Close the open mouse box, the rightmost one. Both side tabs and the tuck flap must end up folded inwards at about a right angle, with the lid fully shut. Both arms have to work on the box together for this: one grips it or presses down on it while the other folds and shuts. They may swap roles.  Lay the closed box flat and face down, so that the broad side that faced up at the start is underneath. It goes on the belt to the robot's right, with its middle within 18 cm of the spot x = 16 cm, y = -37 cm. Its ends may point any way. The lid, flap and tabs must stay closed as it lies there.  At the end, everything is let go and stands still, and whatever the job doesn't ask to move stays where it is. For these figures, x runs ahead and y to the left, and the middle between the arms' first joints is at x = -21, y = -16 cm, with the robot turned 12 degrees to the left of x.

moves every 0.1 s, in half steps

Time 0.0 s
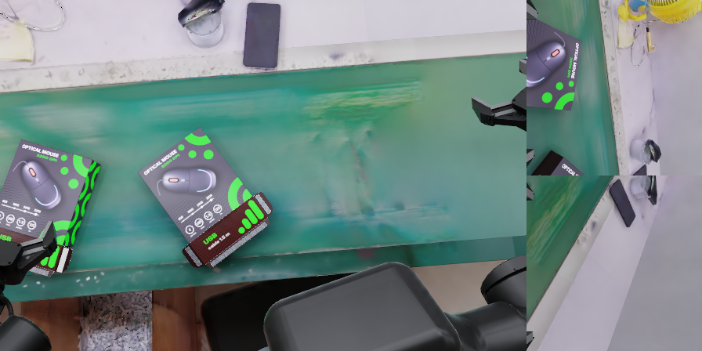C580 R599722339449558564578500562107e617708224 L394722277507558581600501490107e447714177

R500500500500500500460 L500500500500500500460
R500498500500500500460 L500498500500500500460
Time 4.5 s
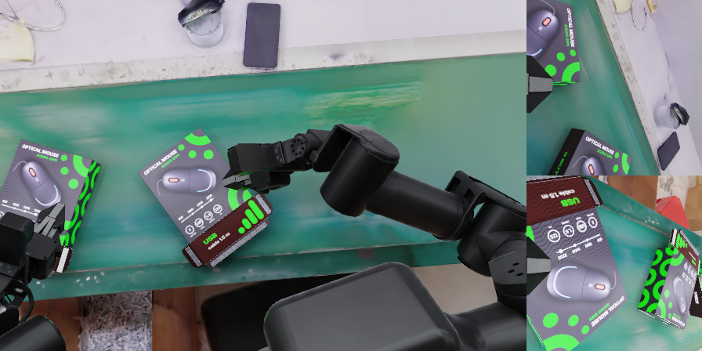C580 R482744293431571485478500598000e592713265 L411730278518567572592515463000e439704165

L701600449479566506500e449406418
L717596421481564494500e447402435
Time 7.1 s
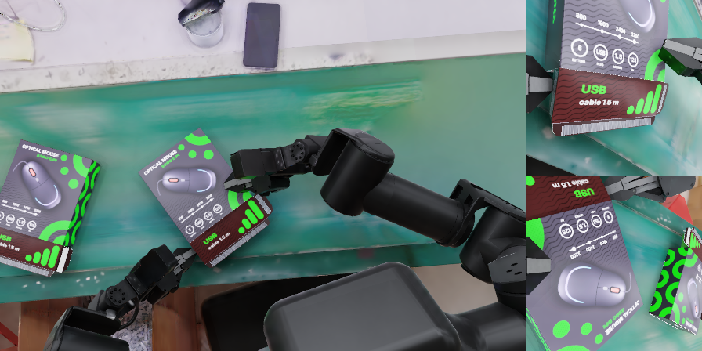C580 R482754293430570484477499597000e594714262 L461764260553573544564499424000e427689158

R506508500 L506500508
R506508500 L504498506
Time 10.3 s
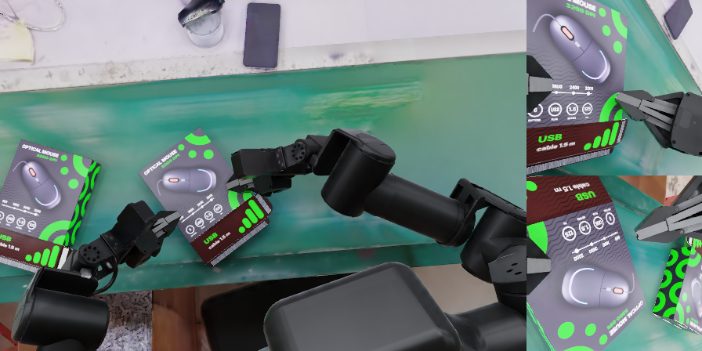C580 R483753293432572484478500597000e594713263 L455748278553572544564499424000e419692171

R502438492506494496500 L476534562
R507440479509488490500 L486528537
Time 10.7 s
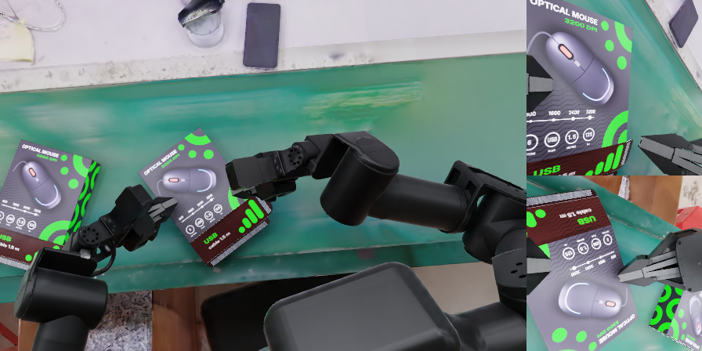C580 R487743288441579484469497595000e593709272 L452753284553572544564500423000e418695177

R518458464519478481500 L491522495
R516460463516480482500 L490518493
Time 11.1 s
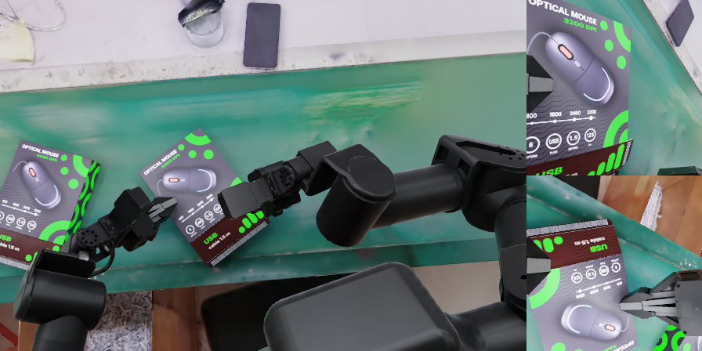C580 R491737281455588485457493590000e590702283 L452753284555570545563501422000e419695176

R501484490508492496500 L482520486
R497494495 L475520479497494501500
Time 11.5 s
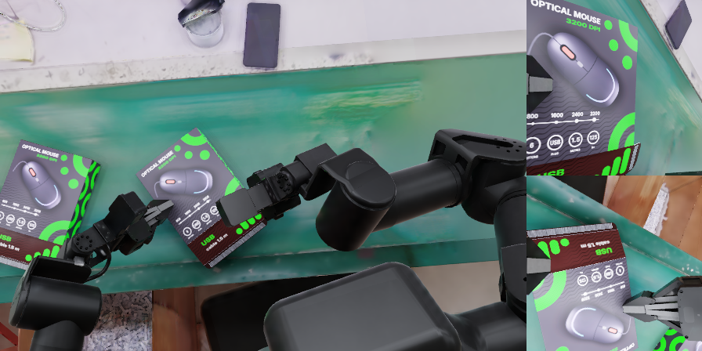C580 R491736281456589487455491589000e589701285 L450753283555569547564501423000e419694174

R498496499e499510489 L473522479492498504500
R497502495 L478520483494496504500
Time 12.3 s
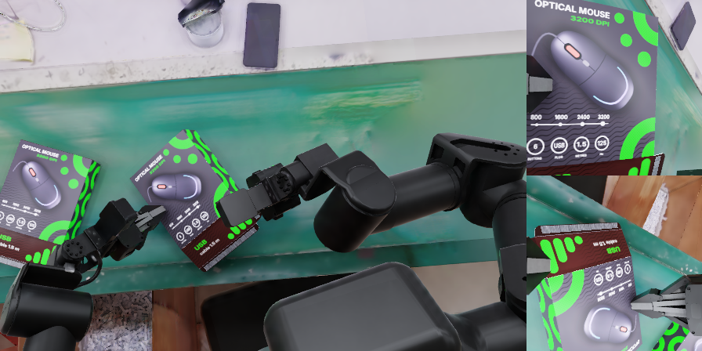C580 R491735280456589486455491589000e589702284 L447754280555570546564501423000e418692172

Re501508492 L489518488495496503500
Re501506492 L491518489495498503500
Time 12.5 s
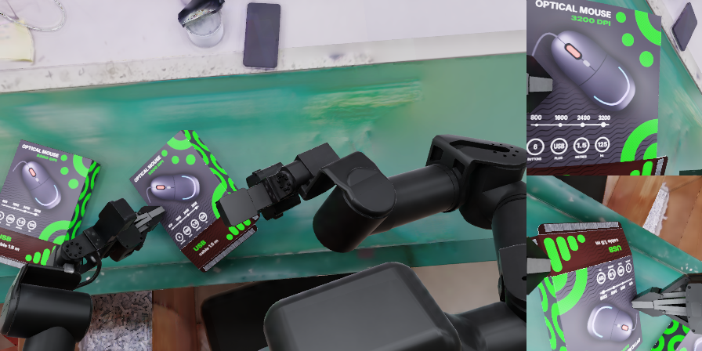C580 R491735280456589486455491589000e589702284 L446754280555570546564501423000e418692172

L493518489495498503500
L493518489495498503500
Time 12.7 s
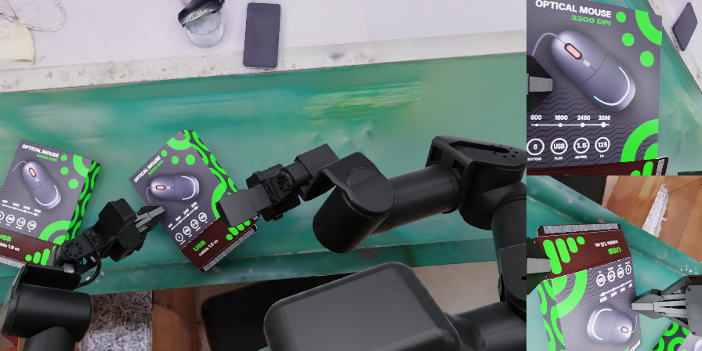C580 R491736280456589486454491589000e588702283 L446754280555570546564501423000e418692172

L492518491495498503500
L492518491495498503500
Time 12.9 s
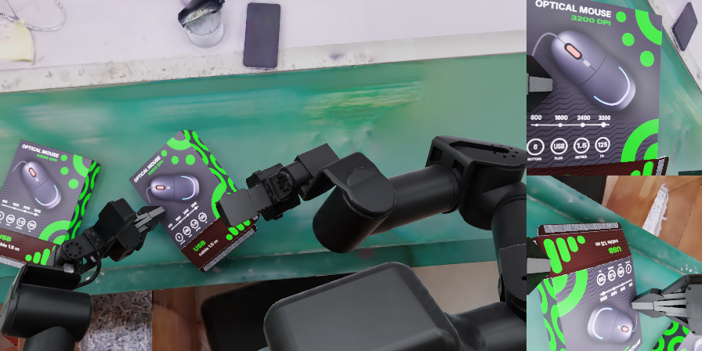C580 R491735280456589486455491589000e588702283 L446754280555570546564501423000e418692172

L493516489495498503500
L493516489495496503500
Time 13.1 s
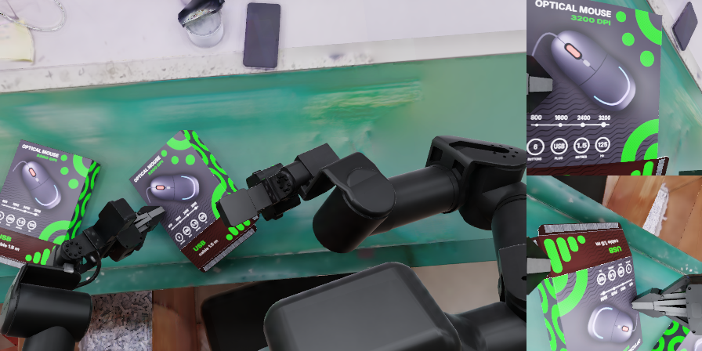C580 R491735280456589486455491589000e589703283 L446754280555570546564501423000e418692172

R503514503 L492518491495496503500
R504530508 L494518492
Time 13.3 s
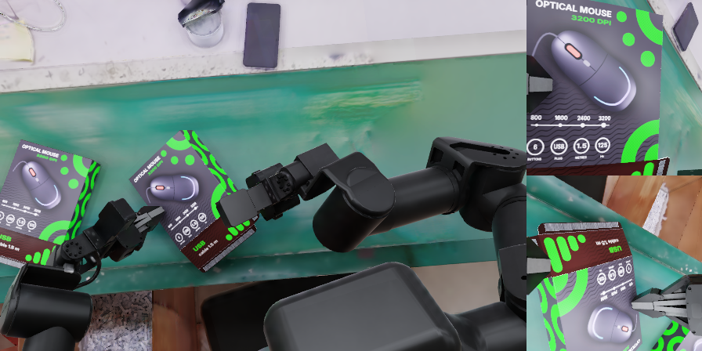C580 R490737281455588486454491588000e589703282 L446754280554570546564501423000e418692172

R511542510 L494516492
R516544509 L494516492
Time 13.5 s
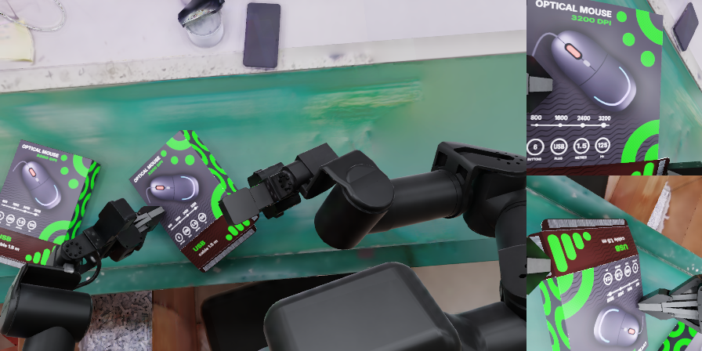C580 R491741282455588486454491588000e592704280 L446754280554570546564501423000e418692172

R513542511 L494516492
R508538513 L494516492
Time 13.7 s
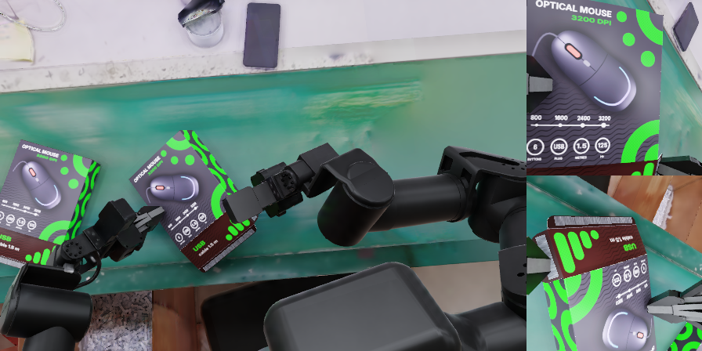C580 R492745283456588486454491588000e593705278 L446754280554570546564501423000e418692172

R502526507 L494516492
R498518499 L494516492
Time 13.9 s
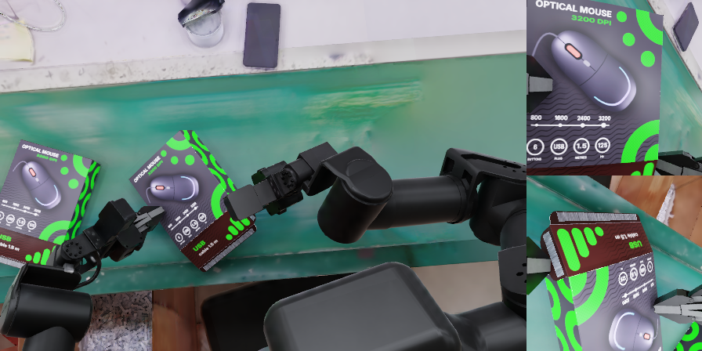C580 R492747284456589486455491589000e594706277 L446754280554570546564501423000e418692172

R492512493e494510487 L494516492
R490508491 L494516492
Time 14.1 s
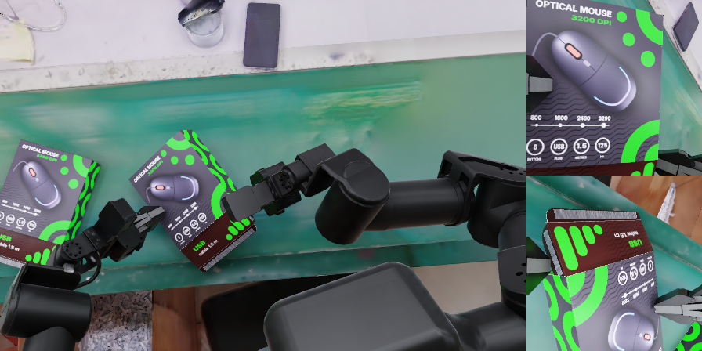C580 R492748284456589487455491589000e593707276 L446754280554570546564501423000e418692172

R494504492 L494516492
R498502493 L494516492
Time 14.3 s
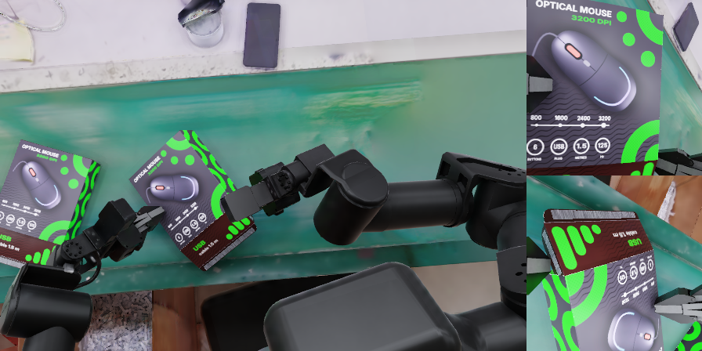C580 R491748284456589487455490589000e593707276 L446754280554570546564501423000e418692172

R508490501 L494516492
R519480506 L494516492
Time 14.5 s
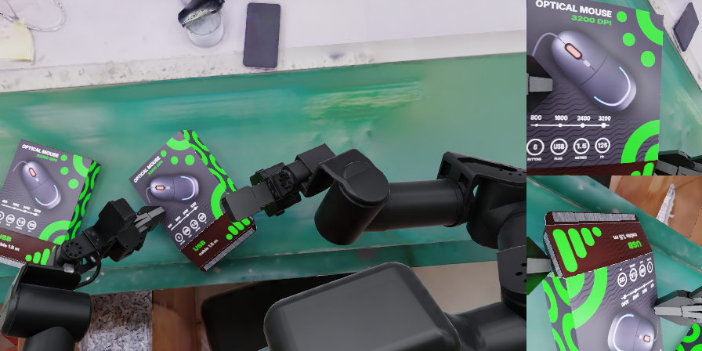C580 R493748283456589486455492589000e594707276 L446754280554570546564501423000e418692172

R516466497491512508500 L494516492
R506454481484524512500 L494516492
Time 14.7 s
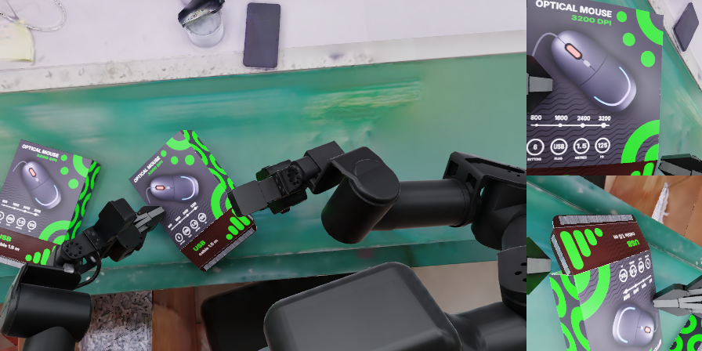C580 R494744283453587486460494592000e595707275 L446754280554570546564501423000e418692172

R501460465479526514500 L494516492
R495464463480526517500 L494516492
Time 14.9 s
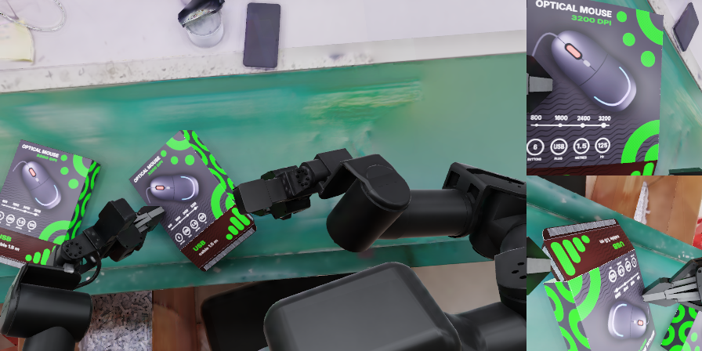C580 R494740280447583484469498595000e595710270 L446754280554570546564501423000e418692172

R493482462479526514500 L494516492
R488492458479526514500 L494516492
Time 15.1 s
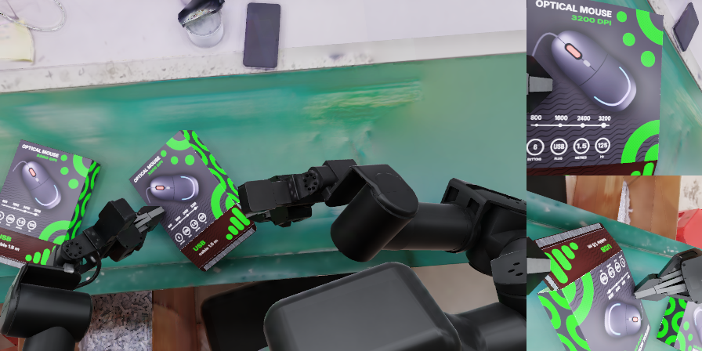C580 R493738276441579484479504598000e595713263 L446754280554570546564501423000e418692172

R487508456479528514500 L494516492
R485518455479528514500 L495516490
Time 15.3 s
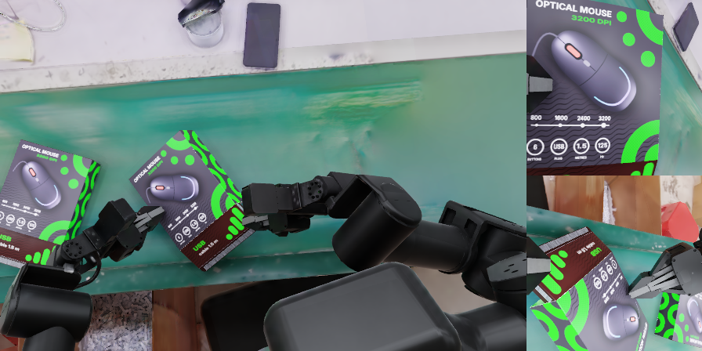C580 R491739272436575485488510599000e594716253 L446754280554570546564501423000e418692172

R487520456479524512500 L494516492
R489516463482520509500e488512393 L494516492
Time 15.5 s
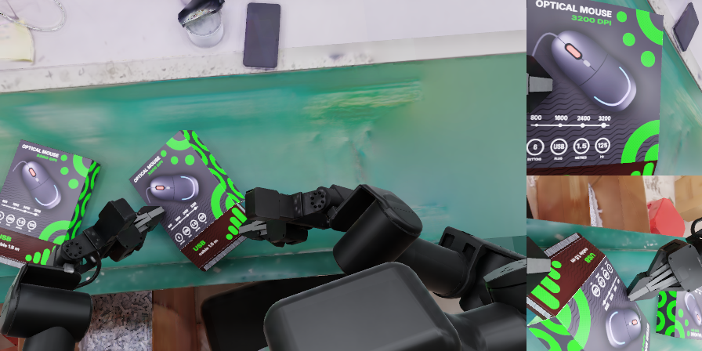C580 R490741269431571486496515599000e593718242 L446754280554570546564501423000e418692172

R493514470487516508500e489506410 L494516492
R496510480490510505500 L494516492
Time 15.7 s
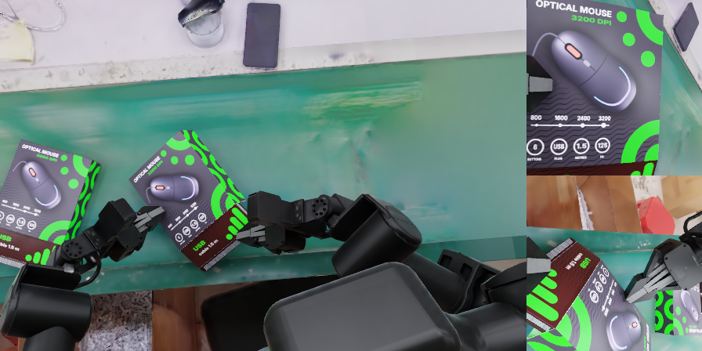C580 R489742266429569486500519598000e592719234 L446754280554570546564501423000e418692172

R498510487492508504500 L494516492
R494506487494510504500 L494516492
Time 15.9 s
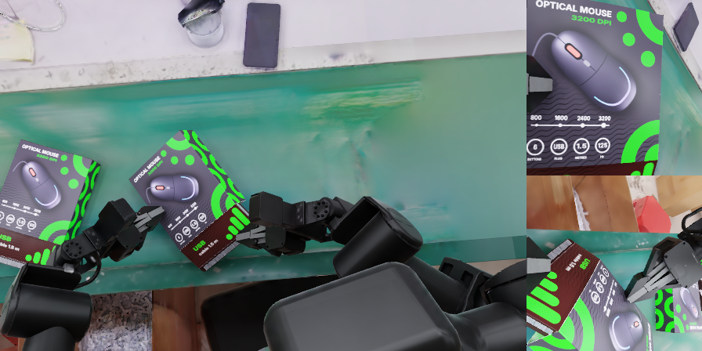C580 R489743265427567487503521598000e592719230 L446754280554570546564501423000e418692172

R497508484492508504500 L494516492
R496506486492506504500 L494516492
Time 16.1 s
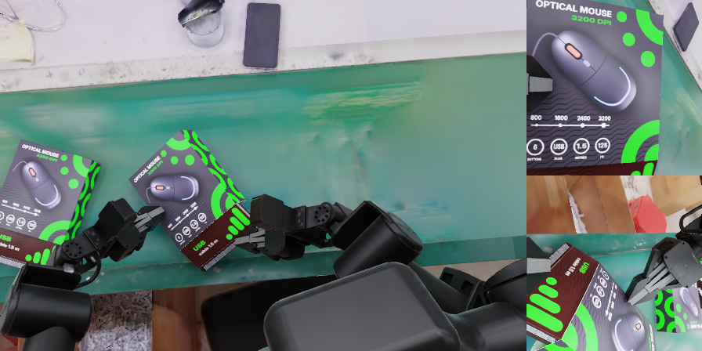C580 R488743264426566488505524597000e591719226 L446754280554570546564501423000e418692172

R497506491495508503500 L494516492
R497506491495508503500 L495516490
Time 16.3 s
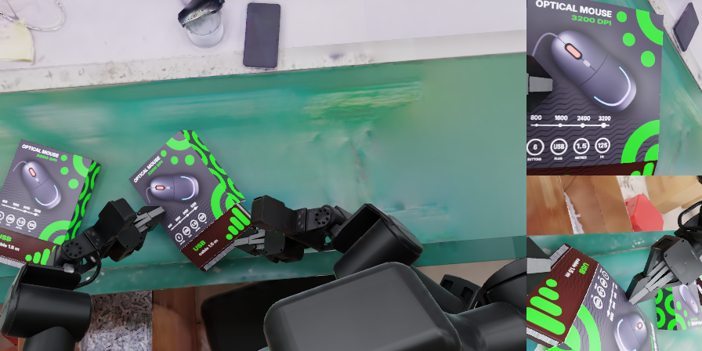C580 R488744263425565489507525596000e591718223 L446754280554570546564501423000e418692172

R497506489495506503500 L494516492
R499506491495504503500e505498491 L494516492
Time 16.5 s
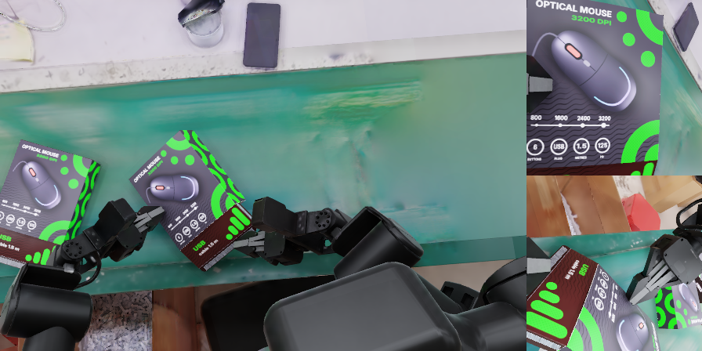C580 R487744262424564489509527596000e591718221 L446754280554570546564501423000e418692172

R499502496e506500502 L494516492
L494516492
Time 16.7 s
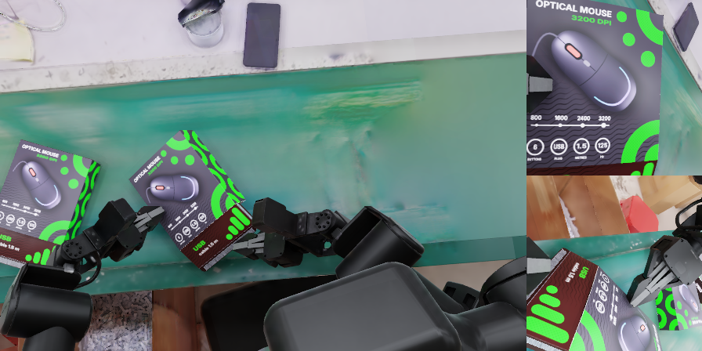C580 R487745261424564488509528595000e591718221 L446754280554570546564501423000e418692172

L494516492
L494516492
L494516492
L494516492
L494516492
L494516492
R504518508 L494516492
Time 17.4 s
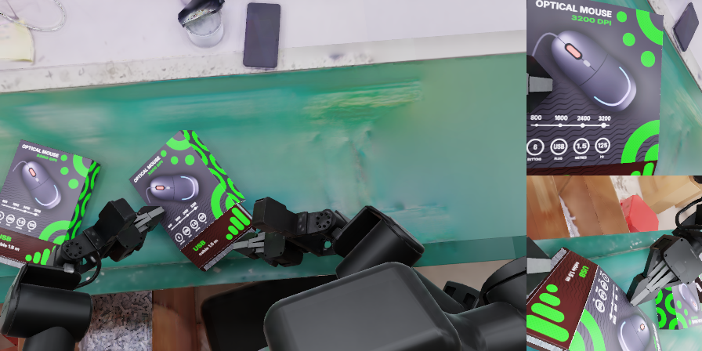C580 R487745262424563489509528596000e592718221 L446754280554570546564501423000e418692172

R508534515 L494516492
R512544514 L494516492
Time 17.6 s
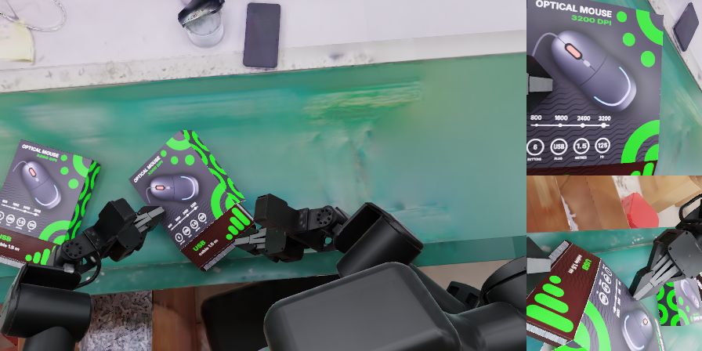C580 R488748264423563489509527596000e592717221 L446754280554570546564501423000e418692172

R510542514 L495516490
R510540514e518498516 L495516490
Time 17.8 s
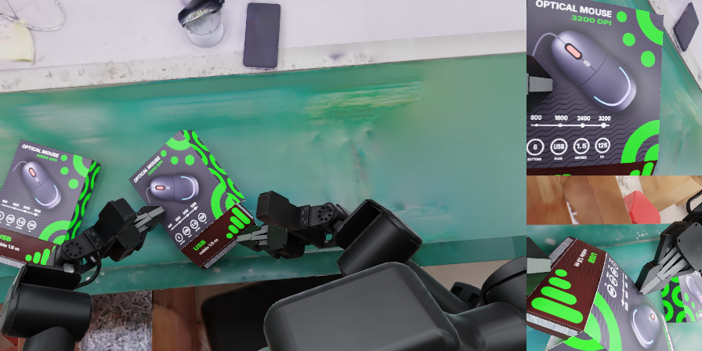C580 R489752265423563489509528596000e594717221 L446754280554570546564501423000e418692172

R510540514e520500521 L494516492
R510536520 L494516492
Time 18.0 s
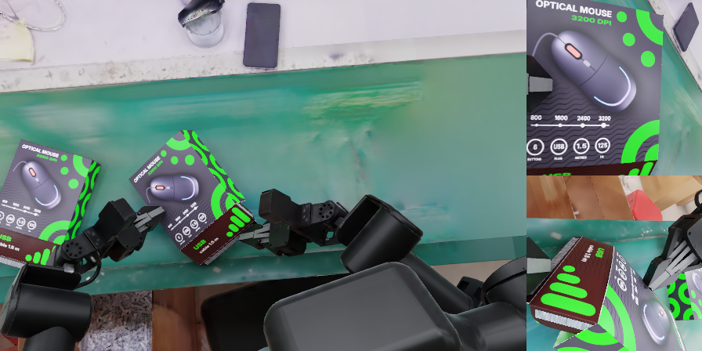C580 R490756267424563489509528596000e595717223 L446754280554570546564501423000e418692172

R507534519 L494516492
R506528514 L494516492
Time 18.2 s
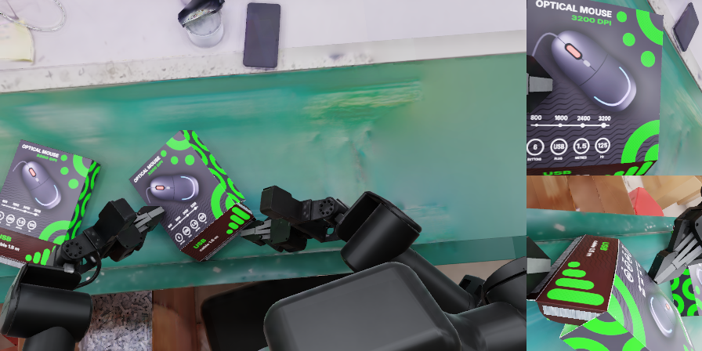C580 R490759269424564489509528596000e596717224 L446754280554570546564501423000e418692172

R505524510 L494516492
R497510510e505502523 L494516492
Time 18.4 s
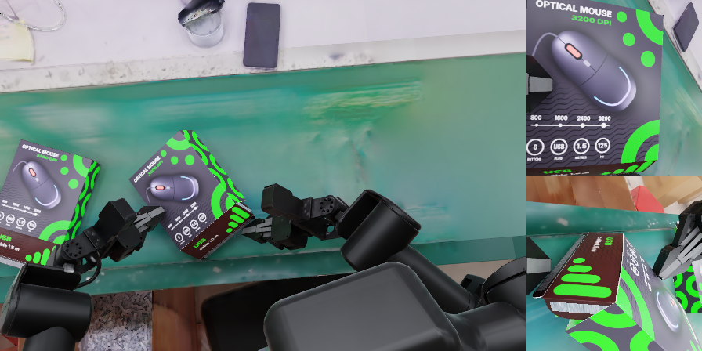C580 R491760269424564489509528596000e596717224 L446754280554570546564501423000e418692172

R490500511e503504530 L494516492
R487494513 L494516492
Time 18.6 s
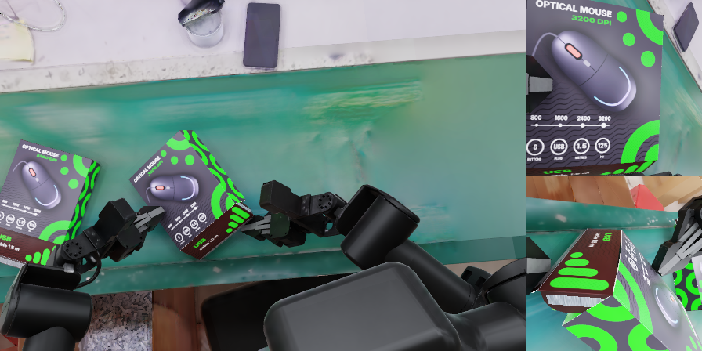C580 R490760271424564489510528596000e596718228 L446754280554570546564501423000e418692172

R484492510 L495516490
R486492504 L495516490
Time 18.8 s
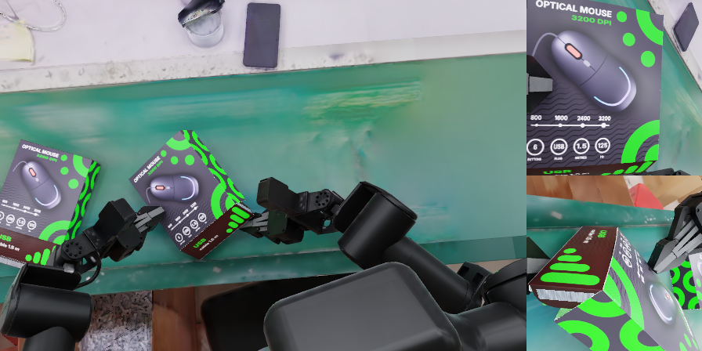C580 R489760272424564489510528596000e595718229 L446754280554570546564501423000e418692172

R489492501 L494516492
R492494498e501500515 L494516492
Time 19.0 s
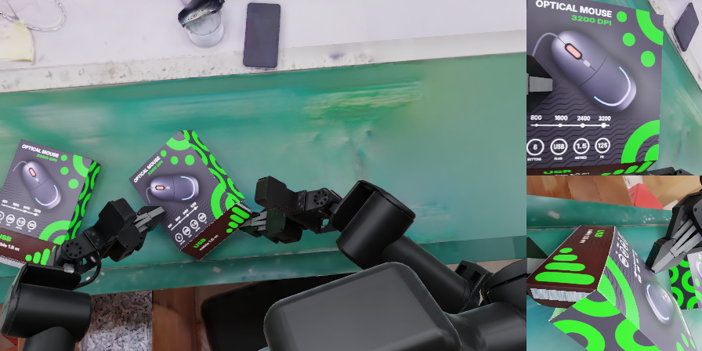C580 R488759272424564489510528595000e595718230 L446754280554570546564501423000e418692172

R494496498e505500512 L494516492
R507502490 L494516492
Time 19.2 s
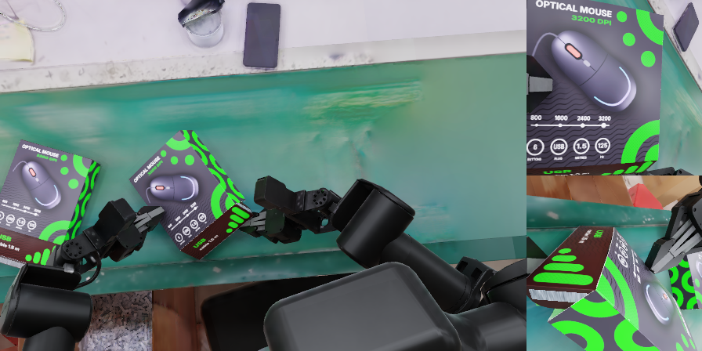C580 R488759272424564489510528596000e596718231 L446754280554570546564501423000e418692172

R517506478 L494516492
R519496466 L494516492
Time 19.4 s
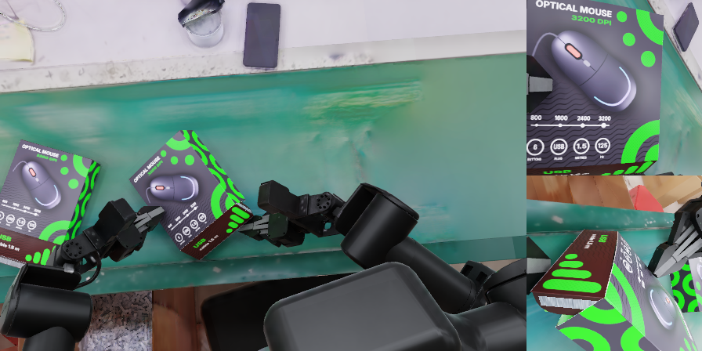C580 R490759270424564489509528596000e598717229 L446754280554570546564501423000e418692172

R516482463 L494516492
R504470468 L494516492
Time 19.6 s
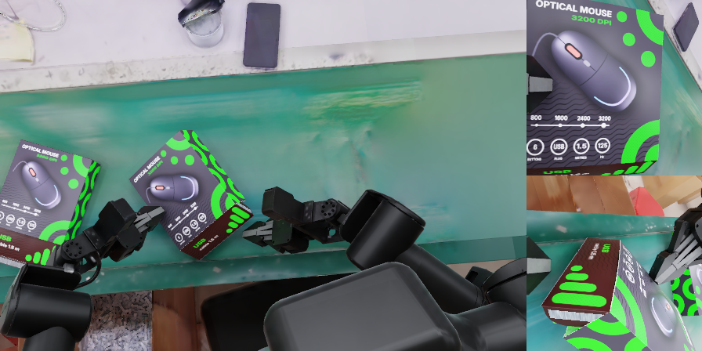C580 R491757267424564489510528596000e599717227 L446754280554570546564501423000e418692172

R495464471 L494516492
R493476483e504500506 L494516492
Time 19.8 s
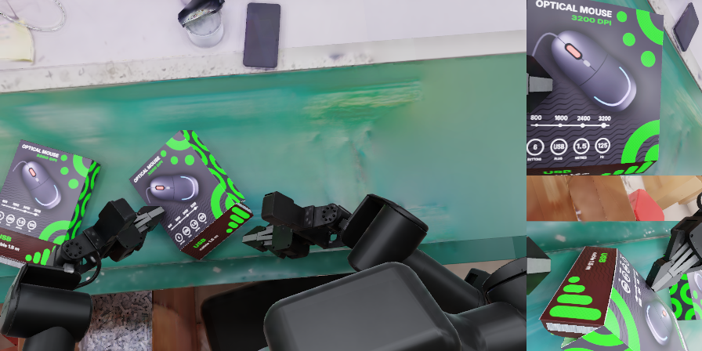C580 R491754265424564489510528595000e600717226 L446754280554570546564501423000e418692172

R495490490e506500508 L494516492
L494516492
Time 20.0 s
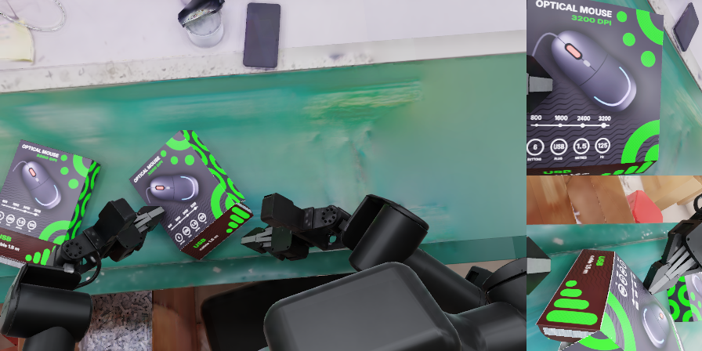C580 R491753264424564489510528596000e600716227 L446754280554570546564501423000e418692172

L494516492
L494516492
L494516492
L494516492
L494516492
L494516492
R487510515 L494516492
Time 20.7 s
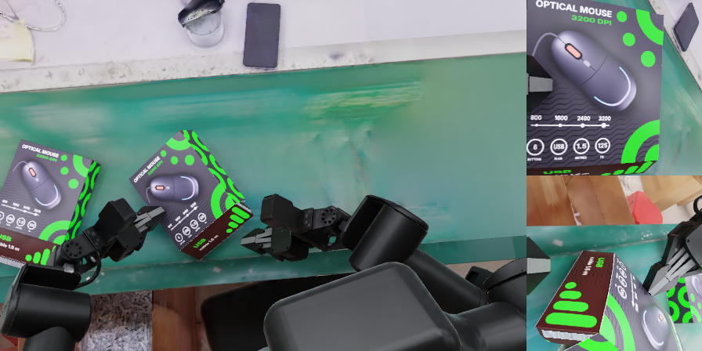C580 R490753264424564489510528596000e599717228 L446754280554570546564501423000e418692172

R471520531 L494516492
R471522537 L494516492
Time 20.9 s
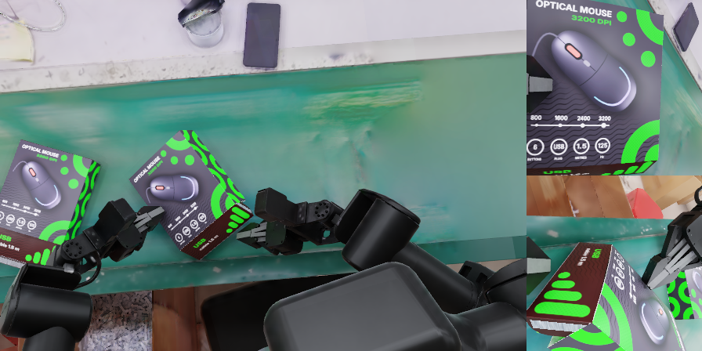C580 R487756268424564489510528596000e597718230 L446754280554570546564501423000e418692172

R480518536 L494516492
R484512529 L494516492
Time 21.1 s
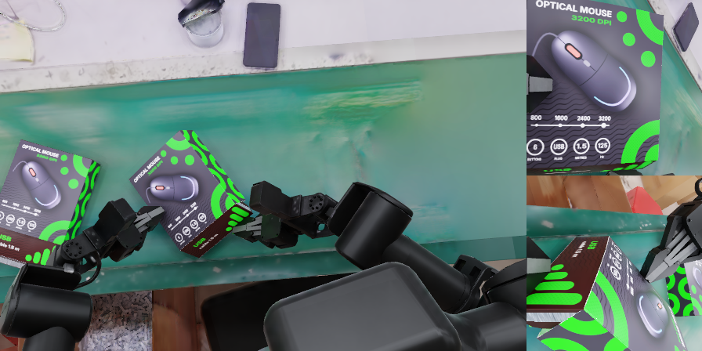C580 R486757270424564488509528595000e595718232 L446754280554570546564501423000e418692172

R483506526 L494516492
R485500520e492502531 L494516492
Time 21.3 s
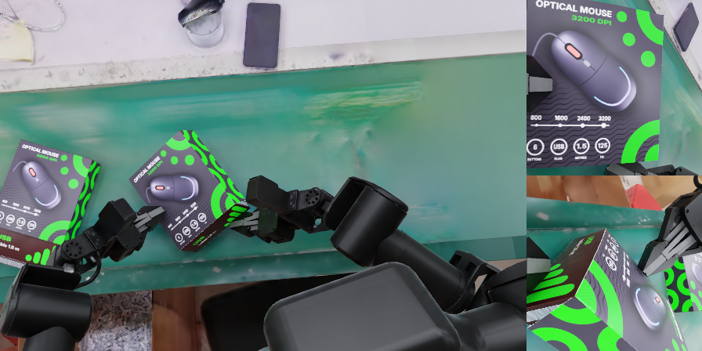C580 R484758273424564489509528595000e593719235 L446754280554570546564501423000e418692172

R486498517e497500530 L494516492
R490502518 L494516492
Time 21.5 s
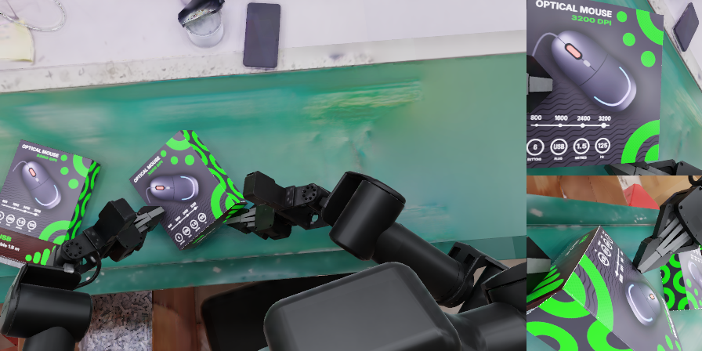C580 R483757274424564489509528596000e593719237 L446754280554570546564501423000e418692172

R491502516 L494516492
R493502510 L494516492
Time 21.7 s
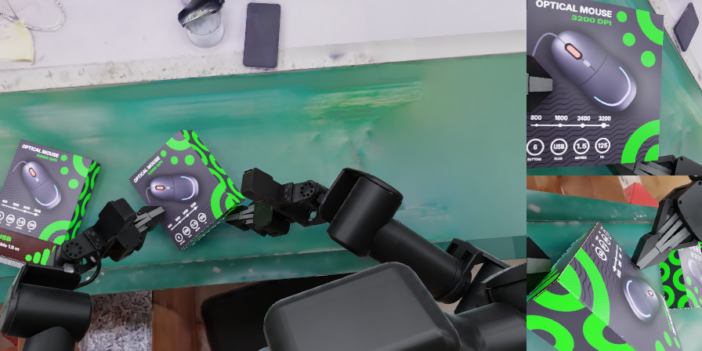C580 R482758275424564489509528596000e592719238 L446754280554570546564501423000e418692172

R496500507 L494516492
R500500500 L494516492
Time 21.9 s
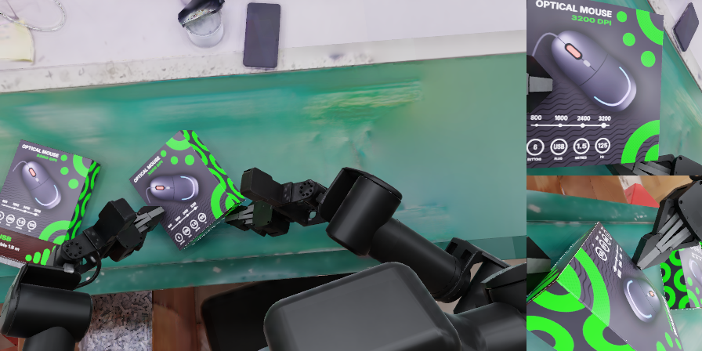C580 R482758275424564488509529595000e592719239 L446754280554570546564501423000e418692172

R506498494 L495516490
R509498490e520496504 L495516490
